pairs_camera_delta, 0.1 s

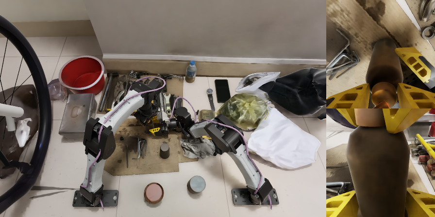R -62 93 1038, -99 12 7, -7 -86 50, 47. L -77 57 973, 1 51 86, 64 -66 39, 30. Camera 994, -1 -51 -86

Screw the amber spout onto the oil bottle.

R: position x=+0 y=+0 z=+0 rotation rx=+0.1 ry=+0.0 rz=+0.1 grip=-5 | L: position x=-1 y=+5 z=+4 rotation rx=-0.6 ry=-0.3 rz=+0.3 grip=+10
